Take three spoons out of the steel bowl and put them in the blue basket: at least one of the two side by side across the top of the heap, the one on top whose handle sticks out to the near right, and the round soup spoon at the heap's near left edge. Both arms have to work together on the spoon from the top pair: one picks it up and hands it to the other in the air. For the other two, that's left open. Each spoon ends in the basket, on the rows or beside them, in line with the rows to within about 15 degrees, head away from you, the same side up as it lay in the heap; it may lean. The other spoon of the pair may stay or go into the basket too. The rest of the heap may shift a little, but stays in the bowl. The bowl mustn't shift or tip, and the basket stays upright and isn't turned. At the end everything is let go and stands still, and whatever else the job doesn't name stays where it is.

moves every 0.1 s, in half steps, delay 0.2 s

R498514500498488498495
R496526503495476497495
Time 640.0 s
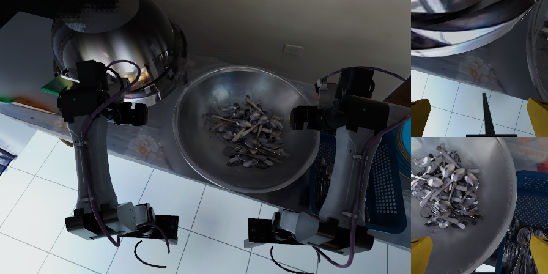C563 R579652340503588547600500494093 L439654349502590544600500495093

R493542505491464495491
R491548507493454495494
R487552510493448495491
R488554512494444497493
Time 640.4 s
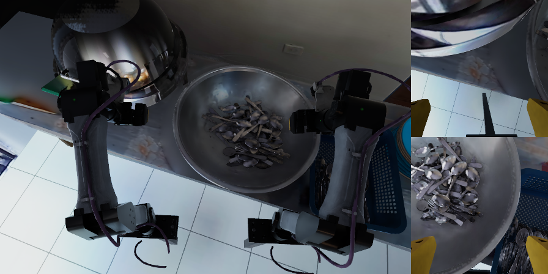C563 R579657339500590543600497506083 L439654349502590544600500495093

R486552514494442497490
R486552514494442497494
R484554512494442497491
R485554510494442497493
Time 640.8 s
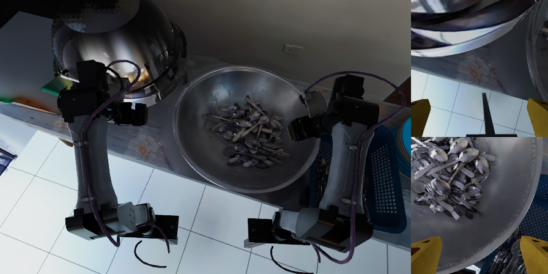C563 R578666340492593536595496531071 L439654349502590544600500495093

R485554508494442497490
R485554508494442497494
R483556506492442497491
R481556507492440499493
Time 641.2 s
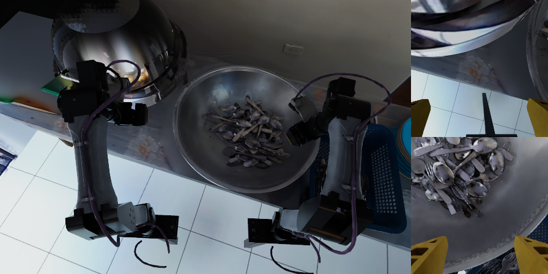C563 R577674342487595528584495555059 L439654349502590544600500495093

R480558505490440499490
R478558503490440499494
R476560501490440499491
R474562500490440499493
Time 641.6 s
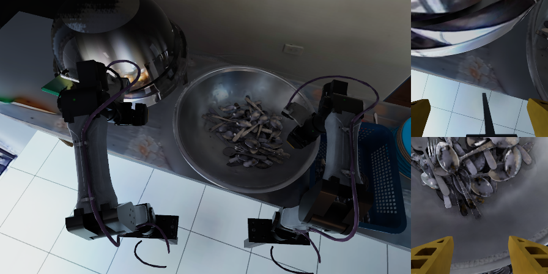C563 R578682343484597519567496574048 L439654349502590544600500495093

R476566499490448499491
R478564499492458499495
R481558497492466499500
R485548496494472499500
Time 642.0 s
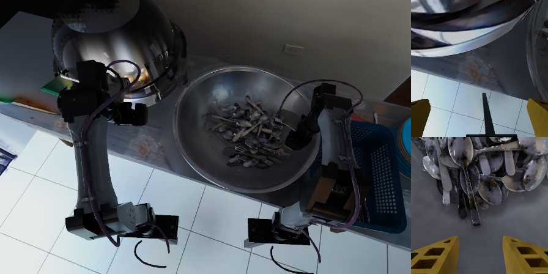C563 R575692345481598512547499588037 L439654349502590544600500495093

R487536496494480499500
R489532493494486501500
R489530491494490501500
R488530490492492503500
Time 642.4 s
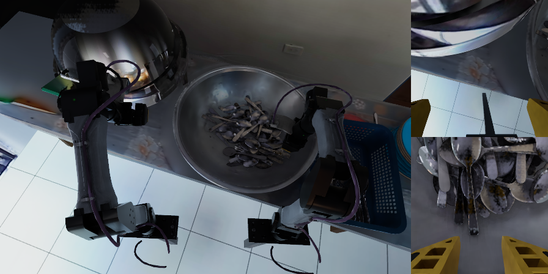C563 R574697346482598510539498592037 L439654349502590544600500495093

R486530490492492503500
R486530490492494503500
R484530490492494503500
R486524488492494503500
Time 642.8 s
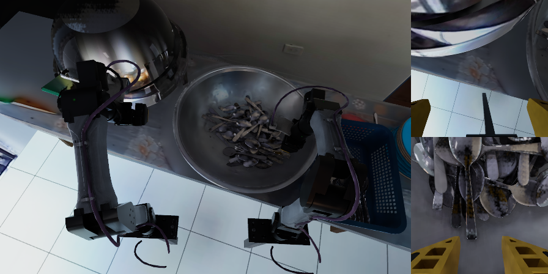C563 R574700347482598510538498593037 L439654349502590544600500495093

R488518488492494503500
R488514488492496503500
R488512486492496503500
R488512486490496503500
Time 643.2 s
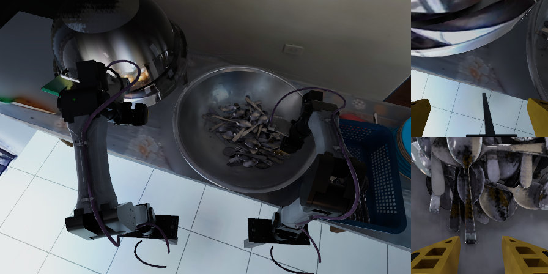C563 R574701347482598510537497593037 L439654349502590544600500495093

R488512484490496503500
R488512484490496503500
R490512483490496503500
R490512483490496503500
R490512483490496503500
R490512483490496503500
R490512483490496503500
R490510483492496503500
R490506485492496503500
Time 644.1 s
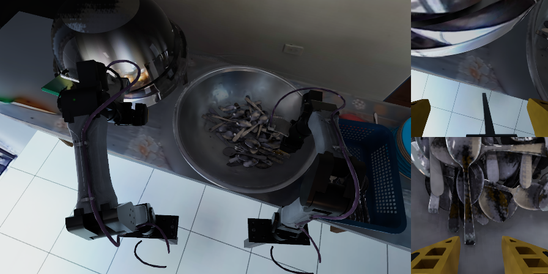C563 R573702347482598509537498593037 L439654349502590544600500495093

R492502489
R495500491
R495500491
R495498491
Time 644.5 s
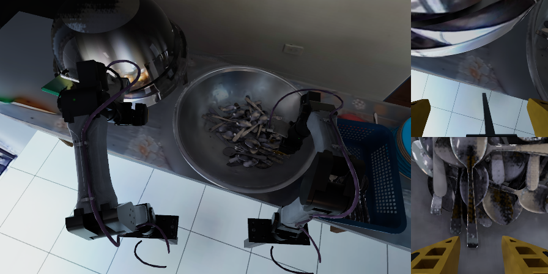C563 R573703346481598507535500594037 L439654349502590544600500495093

R495498491
R495498491
R495498491
R495498491
R495498493
R497498494
R497498496
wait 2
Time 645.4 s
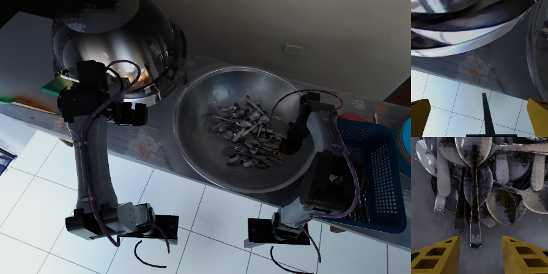C563 R572703345481598506535501594037 L439654349502590544600500495093

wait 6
R498498502
R494514503
R488532502
R486546502
R486550504
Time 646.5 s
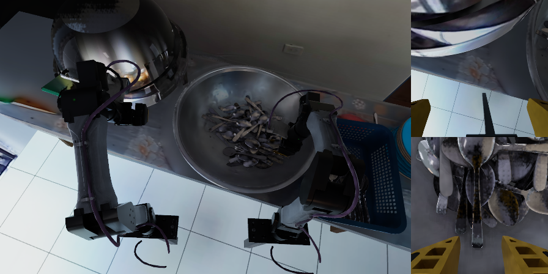C563 R572704345480598505534503594037 L439654349502590544600500495093

R491542511506502499500
R494532517508504499500
R494526517508504499500
R496526515506506499500
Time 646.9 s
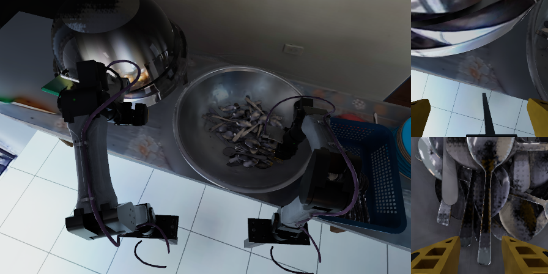C563 R569710343480598503532504595037 L439654349502590544600500495093

R496526513506506499500
R495526511504506499500
R495526509504506499500
R495522511504504499500
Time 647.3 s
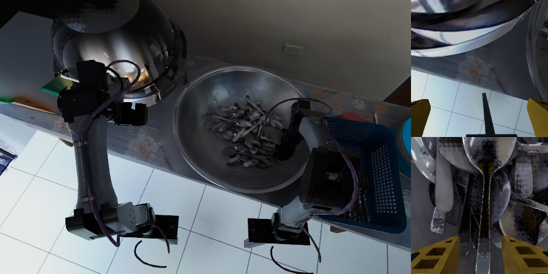C563 R569713344480598503532503595037 L439654349502590544600500495093

R497518508504504499500
R499512510504506499500
R501510508504506499500
R501510508504506499500
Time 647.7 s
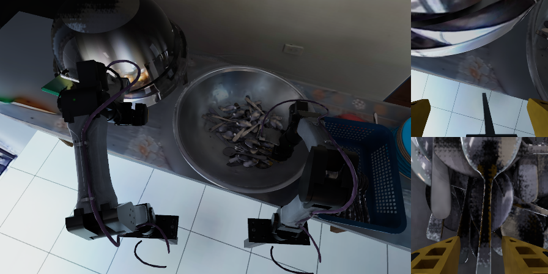C563 R568715344480598504532503595037 L439654349502590544600500495093

R501510506504504499500
R501510506
R501508506
R501508506
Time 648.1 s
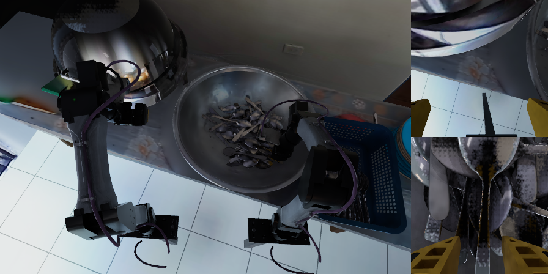C563 R568715344480598504532503595037 L439654349502590544600500495093

R501508506
R501508506
R501508506
R501508506
R501506506
R501504506
R501502504
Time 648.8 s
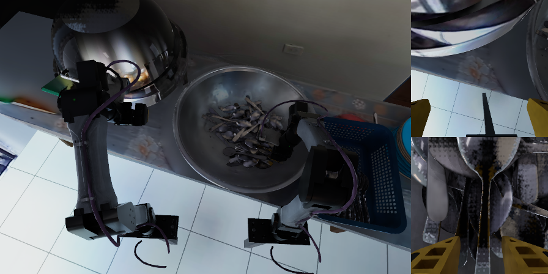C563 R568716344480598505533502594037 L439654349502590544600500495093

hold
hold
hold
R500500500500502500463
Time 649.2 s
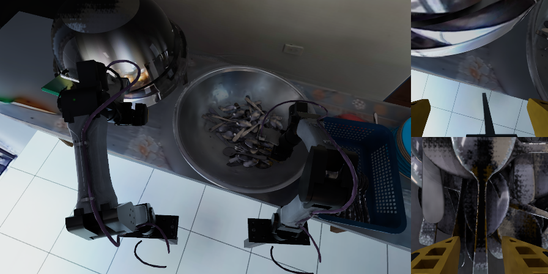C563 R568716345480598506533501594037 L439654349502590544600500495093

R500500500500502500463
R500500500500502500485
R500500500500500500489
R500500500500500500489
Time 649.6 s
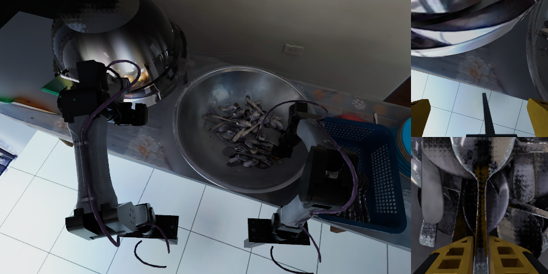C563 R568716345480598506534501594011 L439654349502590544600500495093

R500500500500500500489
R500476500
R500454500
R507414495500510500490
R513378490500520498490
R524354483502534498490
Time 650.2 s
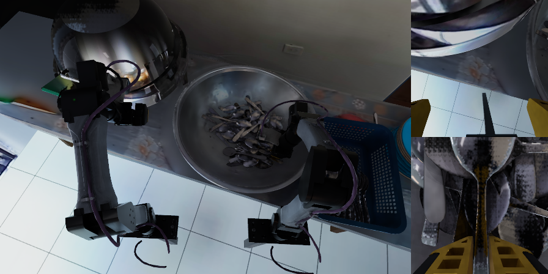C563 R568714345480598504535503594011 L439654349502590544600500495093

R530348470502544498490
R535364459496548499490
R534380453494548499490
R523418460492534499490
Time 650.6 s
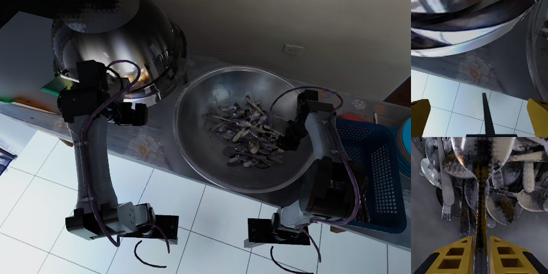C563 R571695345481598511550500587011 L439654349502590544600500495093

R516446468494522497490
R511466474495512497490
R512470482499508494490
R513470490503506494490
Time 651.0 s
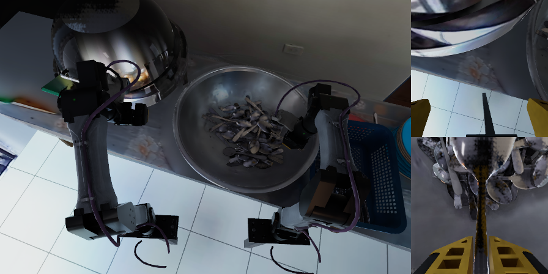C563 R572688341481598508560505580011 L439654349502590544600500495093

R513470492505504493490
R513470494505504493490
R513470494507502493490
R513470494507502493490
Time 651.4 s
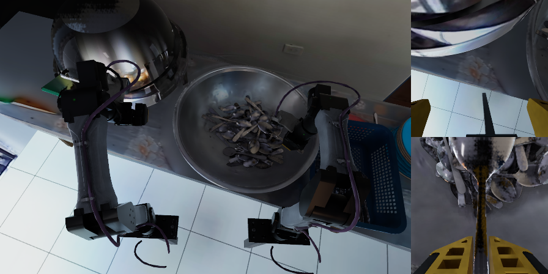C563 R572688340481598507561506579011 L439654349502590544600500495093

R513470494505502493490
R513470494505502493490
R513470494507502493490
R513470494507502493490
R513470494507502493490
R521460489507512493490 L528508498502506500495
R526450484509520493490 L558518496502512500495
R524452486507518493490 L554516494504510499500
R527454480507524493490 L560508496510510499492
R533458475505528493490 L560500498514508500492
R542458466505534493490 L574506498516510500495
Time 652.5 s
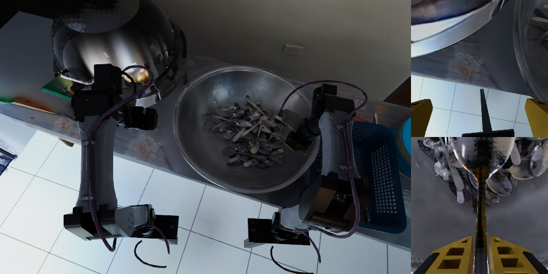C563 R574684339483598511566503575011 L448659348508591540599498486086

R533464473503526494490 L553500501514506500500
R536468469503528494490 L549502503514502498492
R541472464503530494490 L555502506514504498492
R552470456503536494490 L575510502514510498500
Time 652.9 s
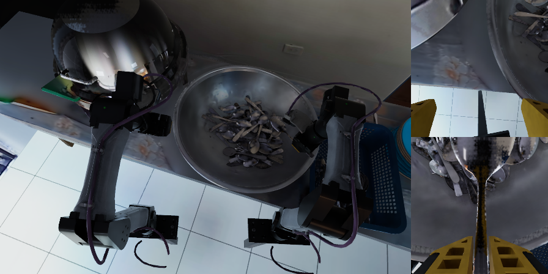C563 R578681335485598514576502565011 L459662346511590541598498478078

R557472448503536494490 L583510500516512498492
R556480442501536494490 L579510503518508498492
R558488439499536494490 L579506505518508496500
R538494454497524496490 L550496511516500496500
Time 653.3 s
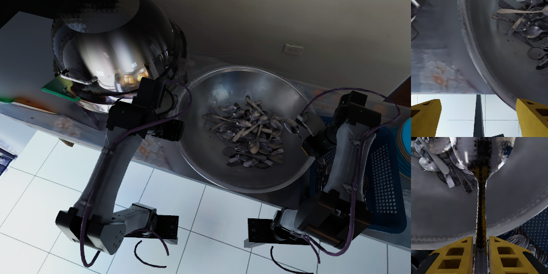C563 R587677329490598519587499549011 L472667344515590540594499467067

R536500453495522497490 L550496511515500494492
R541502448495524497490 L560504512516502496492
R554502438497532496490 L580516507514510496500
R537498450497522496490 L560510510512506496500
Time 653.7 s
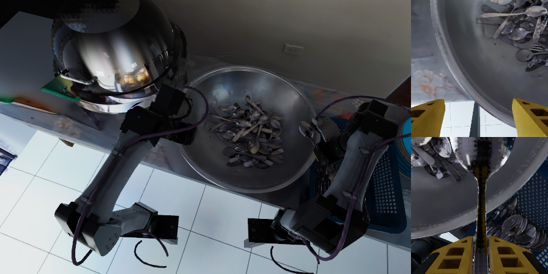C563 R594677323494598520594499535011 L482668344519588543592499461059

R534502453497518496490 L557512514512504496492
R536508453497520496490 L565514515512504496492
R547514443497526496490 L584520508512510496500
R550524442497528496490 L588530512509510495493
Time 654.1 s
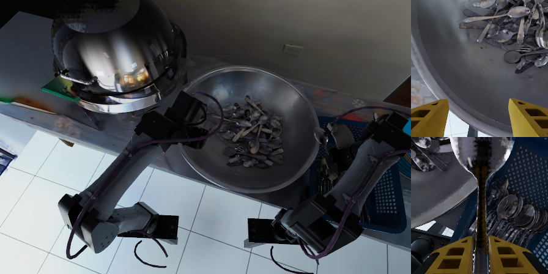C563 R601677316497598520598499520011 L492671342523587544589500454052

R550530451497528494490 L585536518509508495493
R552538454497528494490 L584538521511508494500
R551550463497528492490 L578544525511506494500
R550564467497528494490 L575550530511506494500
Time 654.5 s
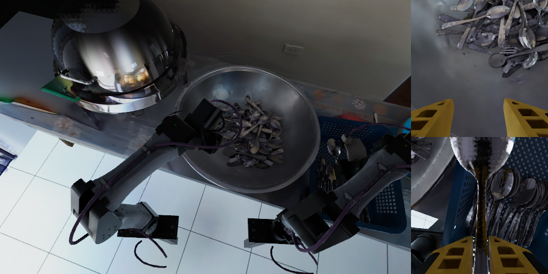C563 R607682306497598518600502502011 L505678342527587542584500446046

R548576471497528494490 L569554535511504492500
R542554482497522494490 L551534529511500492500
R540556486497520494490 L545538532511500492495
R539562489497520494490 L541542535511498492495
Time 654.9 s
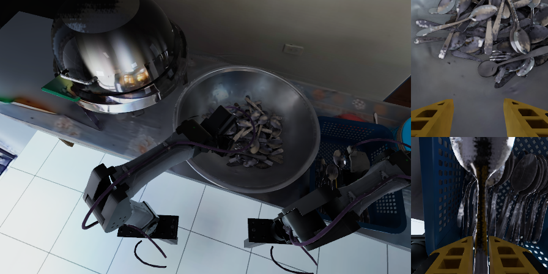C563 R611693301498599517599504488011 L514688344529587541581500442046

R534572483495520497490 L542556539509498495500
R530556486495516497490 L532548530508498497500
R531548492497512492490 L528534528509498495500
R527542494499510492490 L524520525511498494500
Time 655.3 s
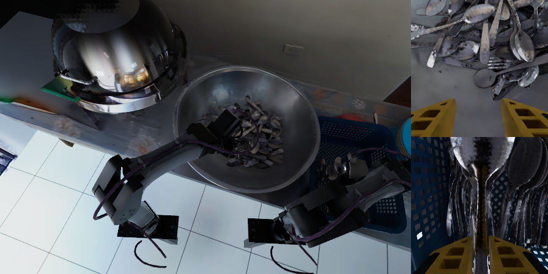C563 R613702299498599515598505481011 L518697347529587541581500442041

R521544491497508494490 L522518525509498495500
R519540491497508496490 L517522522508500497500
R519528493497506494490 L512516516508500497500
R517524494497504494490 L510510513506498497500
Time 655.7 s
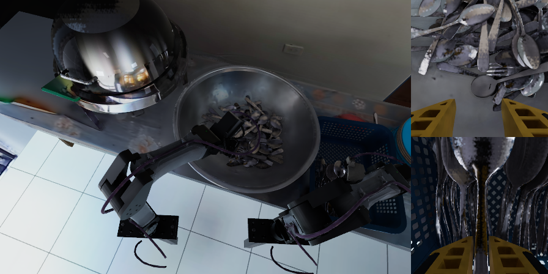C563 R614707299499599515597504478011 L521700349531585542581500442041

R515524494497504494490 L508502513506498499500
R511526492 L508500513506498499500
R511528490 L506500511
R511528492 L508500511506498499500
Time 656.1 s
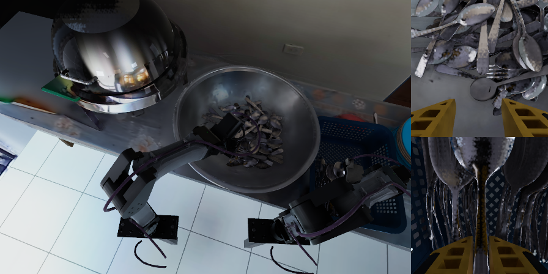C563 R615710300501599516597503477011 L521701350531585543581500442041

R511524492 L506500511506498499500
R511518492 L506500511506498499500
R511512492 L506500511
R511510492 L506500511
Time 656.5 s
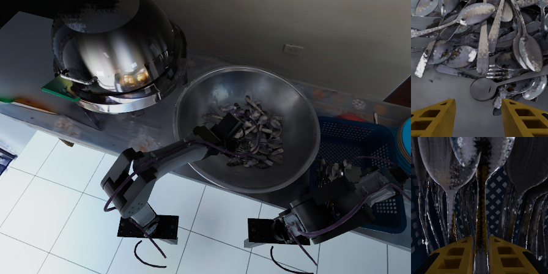C563 R615713300501599516597503477011 L521701350531585543581500442041

R509510491 L506500511
R507508491 L505500509
R505508491 L505500505
R503506494 L503498504
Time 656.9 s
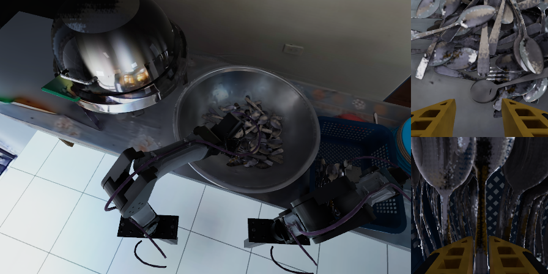C563 R616713299502599516597502477011 L521702351531584544582500442041

R503506494
R503506494
R503506494
R503506494
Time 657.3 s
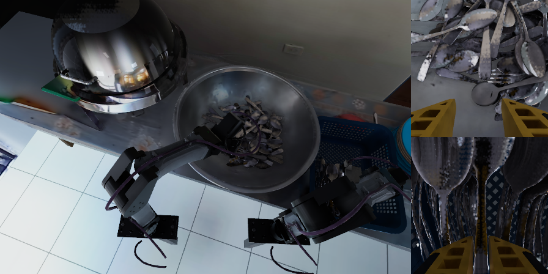C563 R616713299502599515597501477011 L521702351531584545582501443041

R503506494
R503506494
R501504496
hold
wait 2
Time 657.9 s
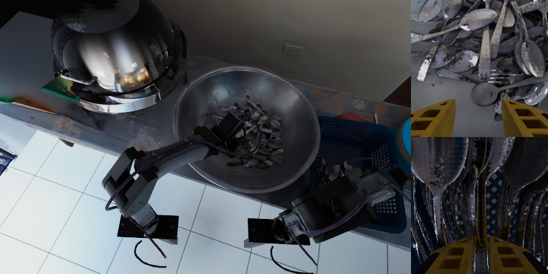C563 R616714299502599514597501476011 L522702351531584545582501443041

R500500500500500500518 L512514510
R500500500500500500518 L521528523500502500500
R500478500500500500515 L533540534
R500456500 L540536543502504498500
R503426504 L543518546505504493500
R505398509 L543506546507504491500
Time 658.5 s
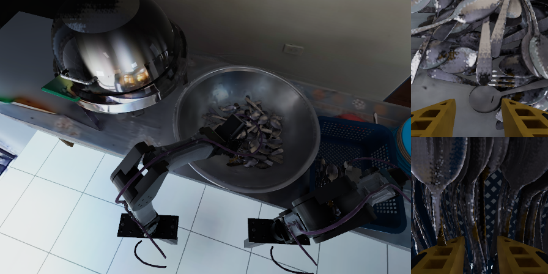C563 R616714298502599514597502476028 L524711353528586542582502442041

R503396510 L538500539507506491500
R496396515500498500505 L528492530505504491500
R488402514498498502505 L517488522503504492500
R486408518 L512482516503504492500
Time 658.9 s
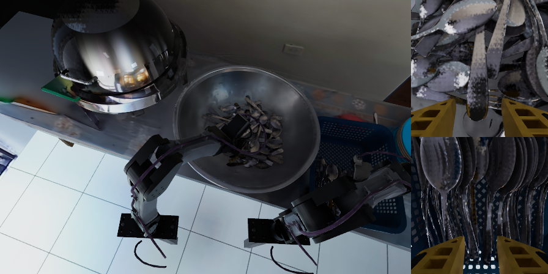C563 R620701300504599515597500474030 L528715357529585544581503441041

R484422516 L512482514503502492500
R482440513497500506500 L510484513501502494500
R483452510497500508500 L508484513501502494500
R485460510497498506500 L508486511499502494500
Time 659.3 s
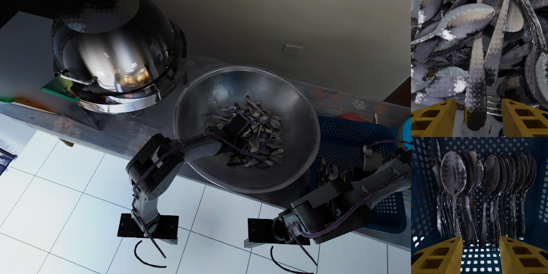C563 R620689303506599516597498475032 L529714358530585544581503441041

R489462510 L508486511
R489464510 L508484511499502494500
R491466509 L508486511
R491468507 L508486511499502494500
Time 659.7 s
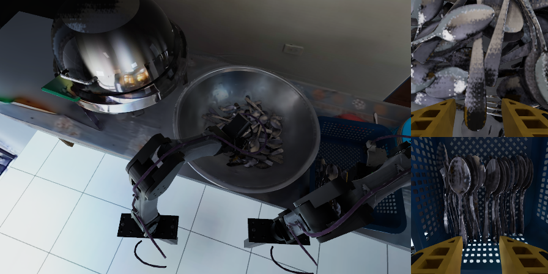C563 R620685304504599515597500474032 L529714358530585544581503441041

R491468507 L508486511
R491470507 L508486511
R491476507 L508486511499502494500
R491482505 L506488511
